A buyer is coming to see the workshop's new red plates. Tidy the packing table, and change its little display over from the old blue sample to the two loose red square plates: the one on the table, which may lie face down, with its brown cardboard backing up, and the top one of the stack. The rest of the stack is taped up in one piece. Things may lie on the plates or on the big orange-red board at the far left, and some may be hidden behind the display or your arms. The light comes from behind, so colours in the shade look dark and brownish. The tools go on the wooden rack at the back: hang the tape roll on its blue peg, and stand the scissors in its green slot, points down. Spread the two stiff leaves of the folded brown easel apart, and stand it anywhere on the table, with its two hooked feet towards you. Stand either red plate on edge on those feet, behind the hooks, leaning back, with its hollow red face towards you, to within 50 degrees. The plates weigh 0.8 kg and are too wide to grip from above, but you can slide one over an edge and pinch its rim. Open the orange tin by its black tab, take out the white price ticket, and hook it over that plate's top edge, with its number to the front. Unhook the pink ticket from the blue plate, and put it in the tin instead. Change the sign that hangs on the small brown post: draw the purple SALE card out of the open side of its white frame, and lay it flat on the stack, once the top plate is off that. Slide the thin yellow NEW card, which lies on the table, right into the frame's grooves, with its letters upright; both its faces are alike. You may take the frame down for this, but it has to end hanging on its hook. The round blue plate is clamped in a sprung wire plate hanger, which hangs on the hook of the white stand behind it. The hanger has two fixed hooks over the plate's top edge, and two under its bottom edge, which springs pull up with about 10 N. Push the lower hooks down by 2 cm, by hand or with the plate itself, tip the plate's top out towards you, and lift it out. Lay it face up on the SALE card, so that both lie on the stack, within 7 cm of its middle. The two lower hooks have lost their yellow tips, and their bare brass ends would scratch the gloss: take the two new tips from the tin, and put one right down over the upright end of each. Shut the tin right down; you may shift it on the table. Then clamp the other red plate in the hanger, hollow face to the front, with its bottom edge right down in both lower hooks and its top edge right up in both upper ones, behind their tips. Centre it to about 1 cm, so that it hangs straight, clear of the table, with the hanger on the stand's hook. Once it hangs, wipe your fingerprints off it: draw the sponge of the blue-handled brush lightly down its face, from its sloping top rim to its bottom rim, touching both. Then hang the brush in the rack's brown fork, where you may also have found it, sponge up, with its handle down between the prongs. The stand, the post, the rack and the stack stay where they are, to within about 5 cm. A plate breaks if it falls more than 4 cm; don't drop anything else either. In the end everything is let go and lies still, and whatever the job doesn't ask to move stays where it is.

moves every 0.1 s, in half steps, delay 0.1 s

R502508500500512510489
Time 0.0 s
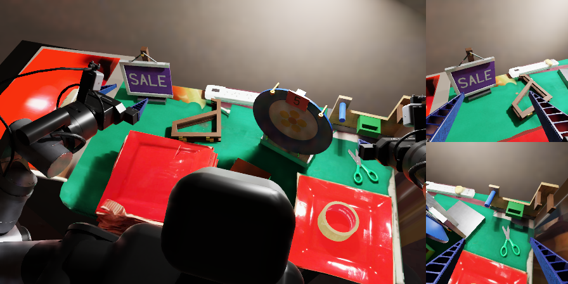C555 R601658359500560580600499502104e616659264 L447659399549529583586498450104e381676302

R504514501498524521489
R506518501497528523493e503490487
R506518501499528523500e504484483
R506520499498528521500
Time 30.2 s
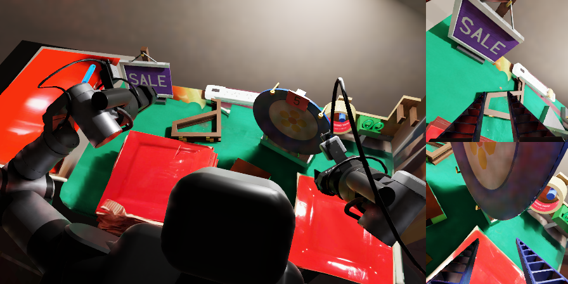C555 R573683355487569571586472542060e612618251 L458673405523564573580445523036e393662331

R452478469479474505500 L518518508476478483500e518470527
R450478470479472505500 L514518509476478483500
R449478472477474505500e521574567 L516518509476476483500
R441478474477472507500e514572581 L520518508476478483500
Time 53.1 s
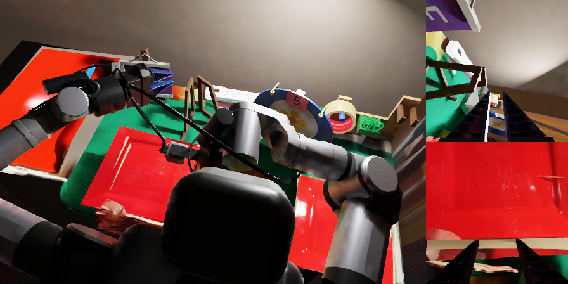C555 R486690346455589511524500597060e573645322 L473660414576523561514403518022e381641318

R508476498501500506500 L453502484507496494500
R532458495502502510500 L445498475511498495500
R544450495504502509500 L430504470511496495500
R527472492 L457500481508498498500
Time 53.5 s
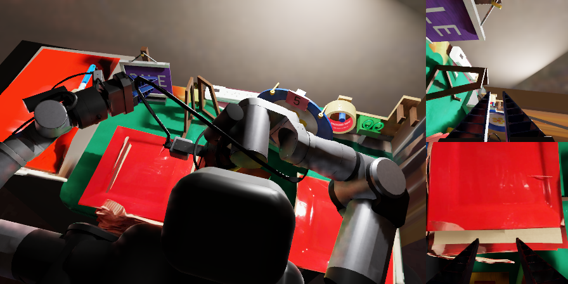C555 R489684346452587513526500597060e577644321 L462660410575515564510401511022e376651308

R518482496505500511464 L459502480506498501500
R518482498507502521464 L447502471509500502500
R523478501507504525478 L434506467510498500500
R512488499505502515500 L457502481506498501500
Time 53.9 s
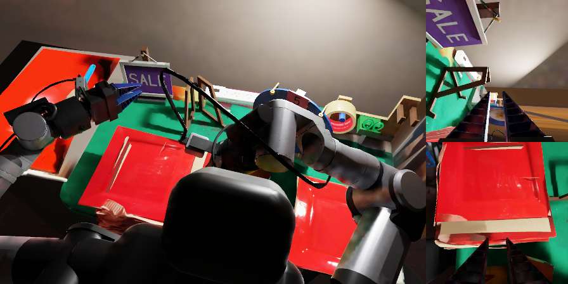C555 R493679346443580517527499596027e586646316 L452661405575511565510401505022e375659299

R512488499505502515500 L458506478505498503500
R516482501507502521500 L450508466509500504500
R525480501507504523500 L438512460509500502500
R514486499505502513500 L458506476
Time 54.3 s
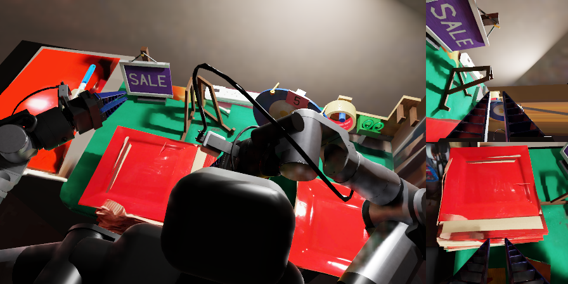C555 R497676346433571521529499596025e594651309 L442662399575508566512401499022e375665290

R512486499505502515500 L462506476505500503500
R516480501507502521500e530540459 L455512461507502505500
R525482501507504523500 L443516455505502505500
R512486499505502515500 L463510473
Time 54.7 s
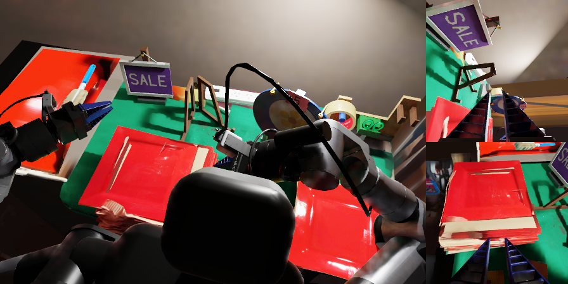C555 R500672347425561526531498595025e600657301 L433664392575507566514401495022e377670283

R514486499505502515500 L467512470502500502500
R516480501507502521500 L463520453505502503500
R523480501507504525500 L454524447503502505500
R515488501503504516500 L472514467
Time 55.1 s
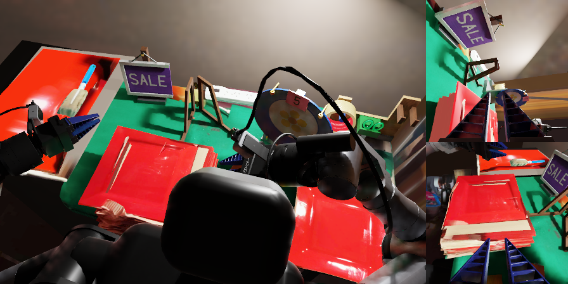C555 R504669347418549530533498594025e605664293 L425668384576507565517402492022e378673276

R516488501503504516500 L478518466500502502500e511516477
R518480500507502521500 L478528447500504502500e516520468
R523480501507504523500 L473534440501504504500
R515486501505504515500 L482520463
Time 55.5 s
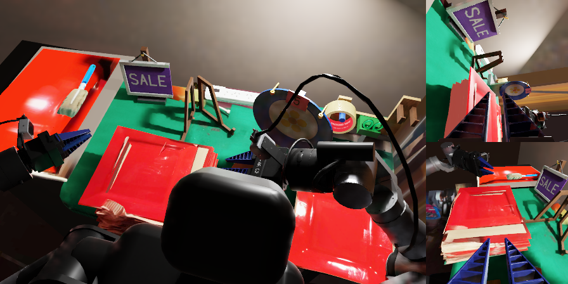C555 R507666347413536533535499594025e607670284 L420673374577508563519402490022e381676270

R514486499505502515500 L490522463496502501500
R516480501507502521500 L495532448
R521480504505504523500 L494538442497504503500
R515486503503504516500 L498524462
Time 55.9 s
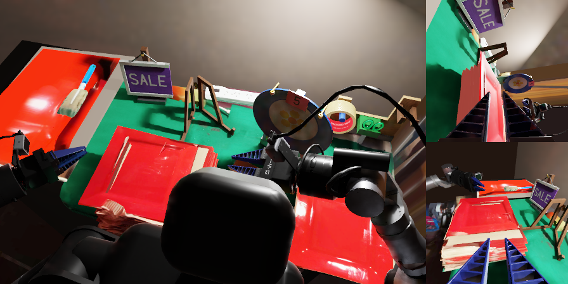C555 R511662347410523536537499593025e606676277 L418679365578510561520402491022e383677264

R507494503502502508500 L499518469496502501500
L501520469
L502520471
L503518475496502501500
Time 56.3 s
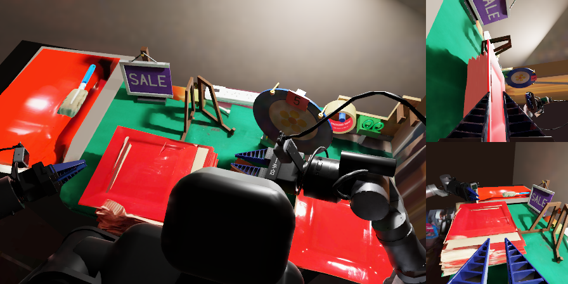C555 R512661348409518537538500593025e605680274 L418683359579512560520402493022e386678259

L504514479
L502512483
L503510487
L501508487
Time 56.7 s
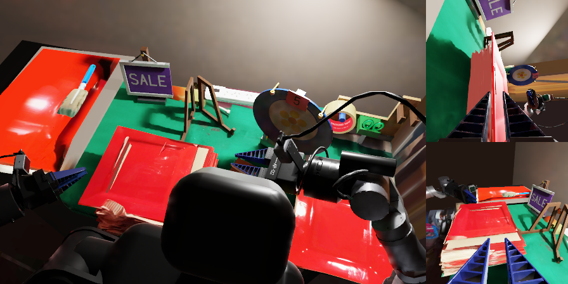C555 R512661348409518537538500593025e605680274 L418685355580513559520402494022e387678256

L501508487
L501508487498502500500
L504508489
L501506494
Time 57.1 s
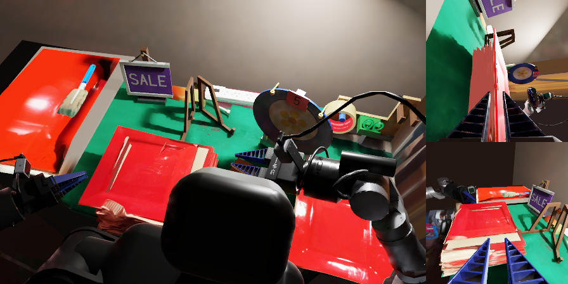C555 R512661348409517537538500593025e605680274 L419687353580513559520402494022e388678255

L501504496
hold
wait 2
L521504520498502500500
L540508541498506500500
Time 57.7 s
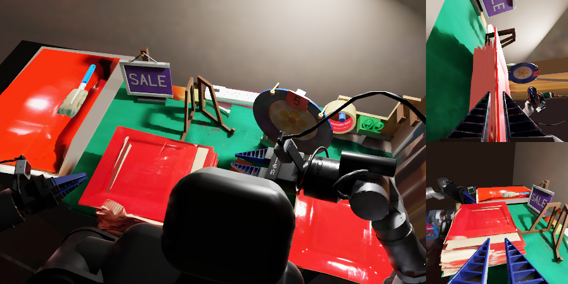C555 R512661348409517537538500593025e605680274 L419688353580513559520402495022e388679255

L543504538500506500500
L535502527
L531502522
L533502521
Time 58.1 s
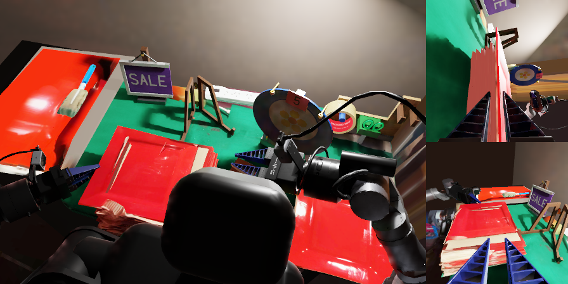C555 R512661348409517537538500593025e605680274 L426689360581514557520402495022e387680260

L533504519
L533504519
L519500512500502500478
L507498505500502500478
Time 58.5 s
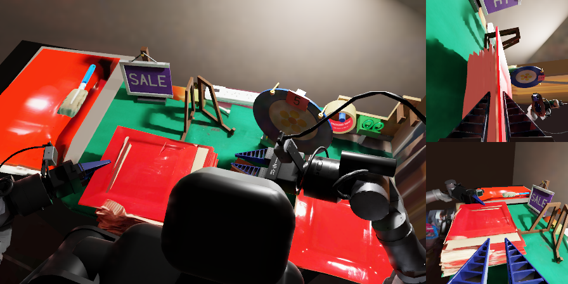C555 R512661348409517537538500593025e605680274 L432690364581514557520402495016e387682262

L500498502500500500490
L500500502500500500495
L500500502500500500495
L500500502500500500495
L502486502503500512495
L504472501507500521495
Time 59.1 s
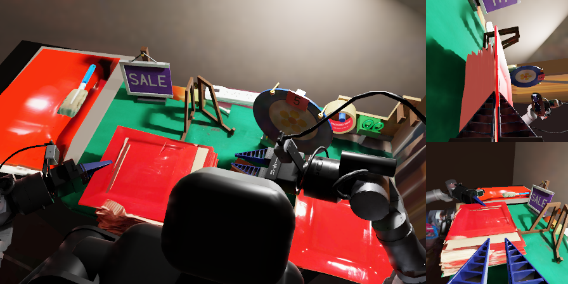C555 R512661348409517537538500593025e605680274 L433690364581515556521402495006e386681262

L506456499509500523495
L508452498507500523495
L510440498507500523495
L512432497507500523495
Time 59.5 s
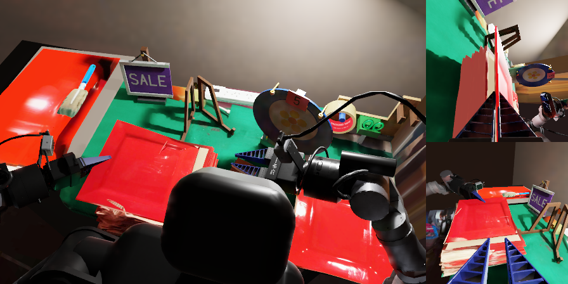C555 R512661348409517537538500593025e605680274 L434682364578526558537408491006e383674261

L512428497509500523495
L512428497509502523494e482458510
L508454500506500511494e490480510
L504478501
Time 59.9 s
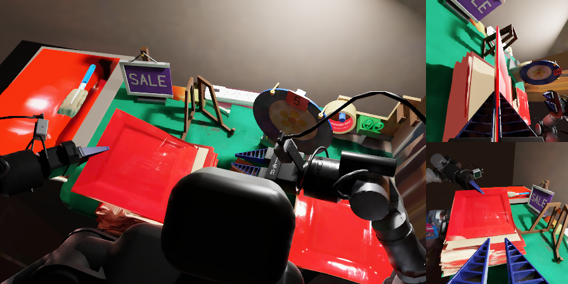C555 R512661348409517537538500593025e605680274 L435671363573535558552415487007e379665262

L502492502
L500492502
L500490502
L501490504
L501490504
L501490504
L523470513503510505494
L546448523505522513494
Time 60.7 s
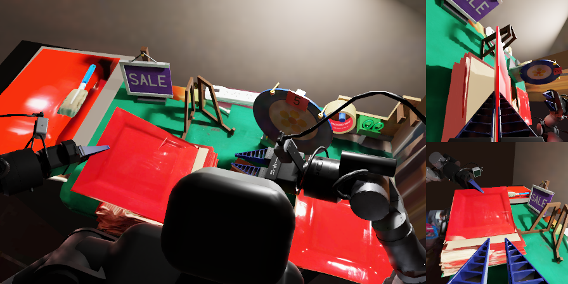C555 R512661348409517537538500593025e605680274 L436669363573536558553417485007e378663264

L555438527510526516494
L551442530510524516494
L550444534510524516494
L549446538512524516494
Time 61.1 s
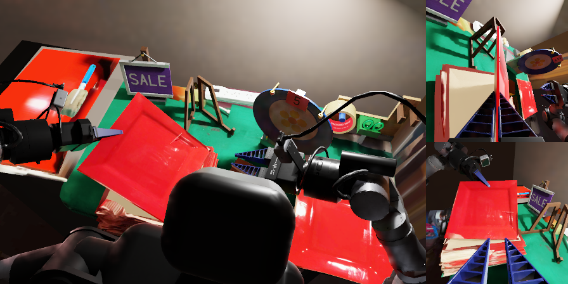C555 R512661348409517537538500593025e605680274 L447659368577544546559425471007e373652281

L544452544514522517494
L542456544514522517494
L543458546514522515494
L541460546514520515494
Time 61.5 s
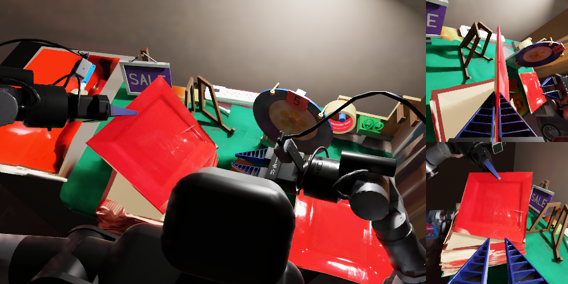C555 R512661348409517537538500593025e605680274 L456651377578551537563437454007e374637298

L539464547516518517494
L539466547518520515494
L538468545518520515494
L538468545518518515494
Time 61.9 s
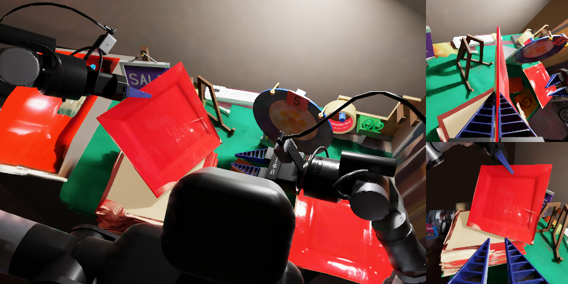C555 R512661348409517537538500593025e605680274 L464646385576557531561451438007e382622311

L541468540519520512494
L541470538519520512494
L543470538519518512494
L547464537519520512494
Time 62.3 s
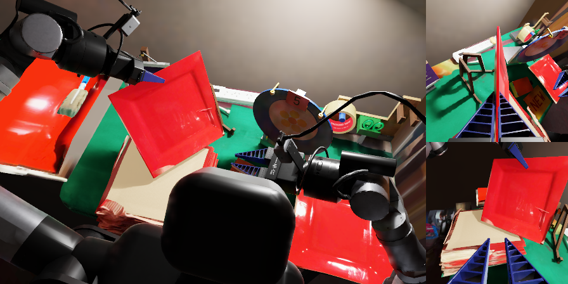C555 R512661348409517537538500593025e605680274 L473641393574561527555467424007e392611319

L550462540521520510494
L549464545523520509494
L549470547523518509494
L551474548522518507494
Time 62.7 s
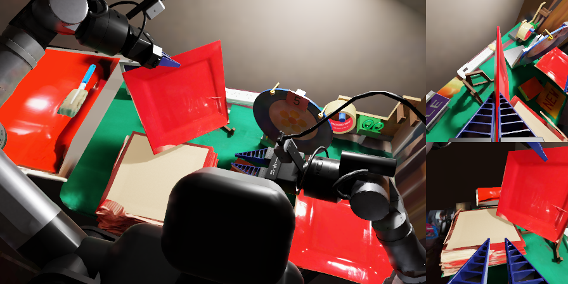C555 R512661348409517537538500593025e605680274 L482636402572564525545484412007e405605328

L548494543522518506494
L541510536519516504494
L528514525515512503494
L521512510510508500494
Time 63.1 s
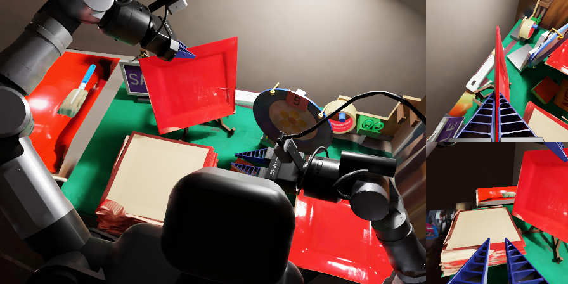C555 R512661348409517537538500593025e605680274 L491637409572565525534499406007e415604334

L515514501506504499494
L510516498504504499494
L506512499
L506506499504502499495
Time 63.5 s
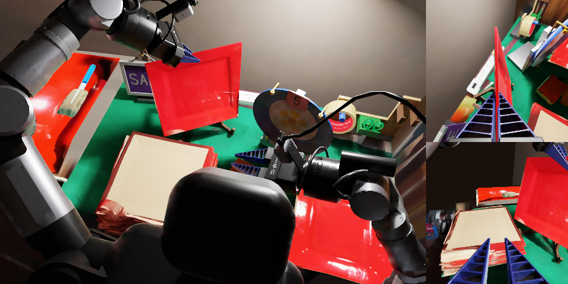C555 R512661348409517537538500593025e605680274 L493642410572565525531503405006e415606335

L508504498
L506504501504504499495
L504504501
L506504501
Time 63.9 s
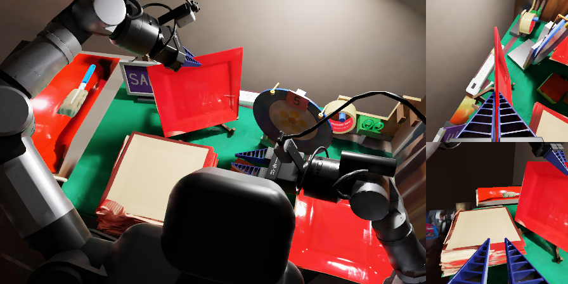C555 R512661348409517537538500593025e605680274 L494645410572565525529504404006e414606336

L506498499e493512504
L504494499e493510504
L504488499
L504488499
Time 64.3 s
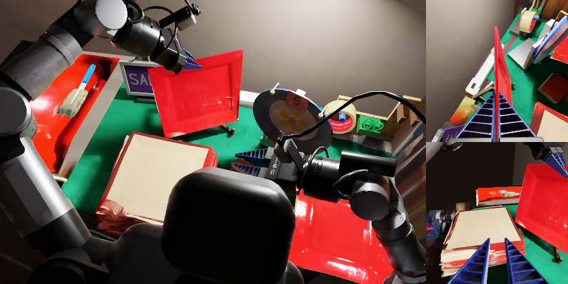C555 R512661348409517537538500593025e605680274 L494646410572565525529505404006e414608337

L504490499
L504490501
L504490501
L502488502
L504488499
L504488499
L504488499
L504488501
L504488501
L505496515498500498495
L506502527491498498495
L504510530489496496495
L504512526491496496495
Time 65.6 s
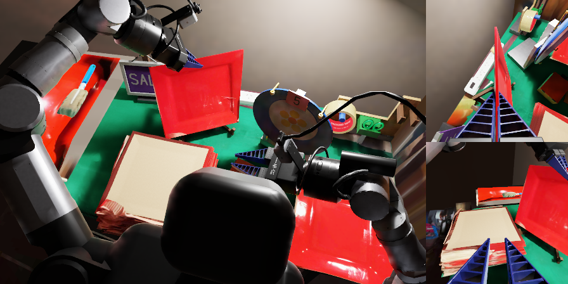C555 R512661348409517537538500593025e605680274 L495648413572566522529500404006e418610339

L502514518493498495495
L501512512495500495495
L502504508
L503504505497500497495
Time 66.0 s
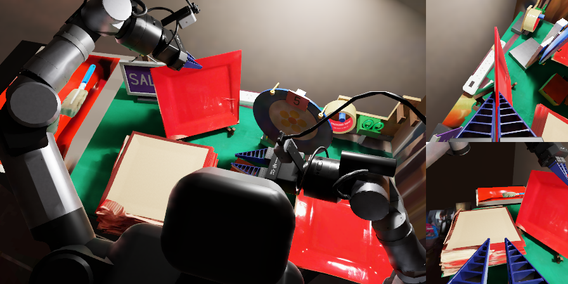C555 R512661348409517537538500593025e605680274 L494653416572566519531494405006e421613343

L503502505e505520511
L503504505497500497495e505520513
L505498505
L505500505497500497495
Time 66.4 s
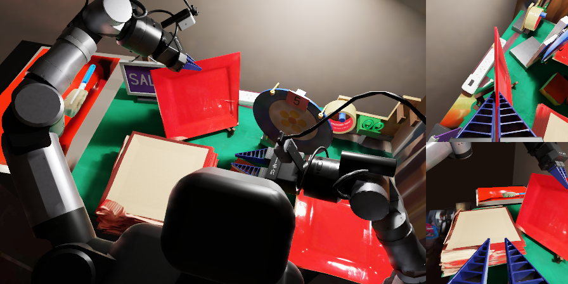C555 R512661348409517537538500593025e605680274 L494656417573566518531492405006e422616345

L503502503495500497495
L503504503
L502502502498502498515
L504500499500502500515
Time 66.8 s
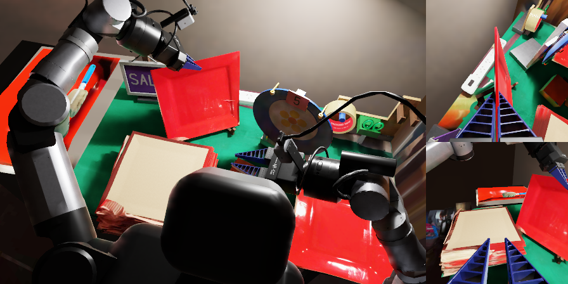C555 R512661348409517537538500593025e605680274 L494656419574565517531489406007e423617346

L503500497500502500511
hold
hold
hold
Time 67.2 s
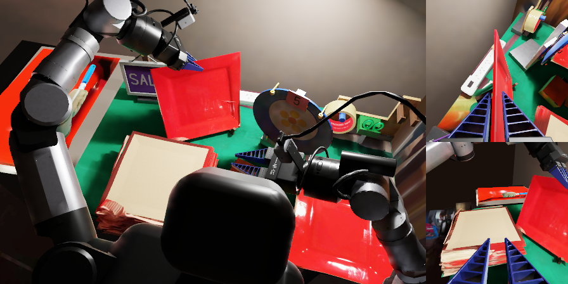C555 R512661348409517537538500593025e605680274 L494656419574565517530489405019e424618346

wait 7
L523468511505498485500
L546436523510496469500
L524444524502482473500
L494468518492470483500
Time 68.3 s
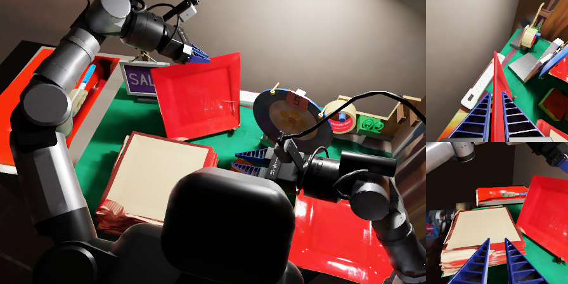C555 R512661348409517537538500593025e605680274 L500649421581555521532488406019e423618346

L475484509488468490516
L473492506486468493516e451490474
L467496507487466495510e458490474
L470494504486468493500
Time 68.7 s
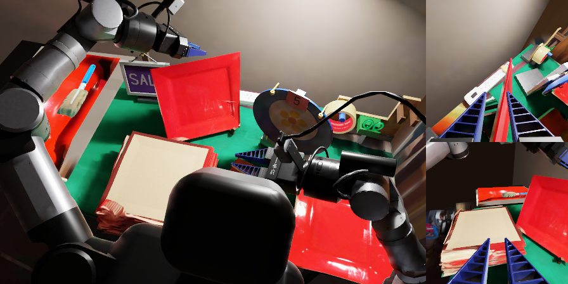C555 R512661348409517537538500593025e605680274 L494646425578551536553477418035e414615341

L467498507484468493500
L463502510484468493500
L463502510487466495500
L463504510487466495500
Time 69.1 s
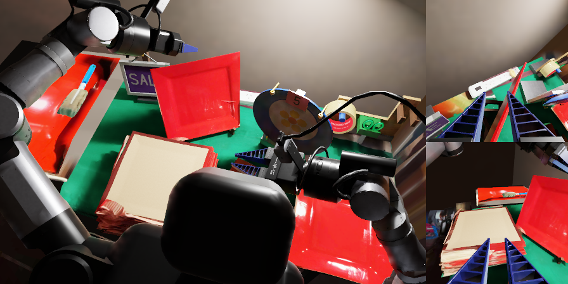C555 R512661348409517537538500593025e605680274 L487646427570552549570465437036e408612336

L463506510486468493500
L460508513484466493500
L461508510485466495500
L463506510487466495500
